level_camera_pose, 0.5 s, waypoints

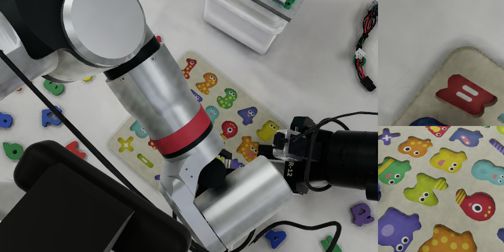R 133 806 101, -81 56 15, 17 0 98, 0. L 46 802 40, -3 99 14, -100 -4 6, 43. Camera 826, 0 98 18, 100 0 0
R533701275419556515517500598000 L511700260497599514400496506043

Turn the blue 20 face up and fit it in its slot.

R534702275419557515518500598000 L512701259498599513400497506032
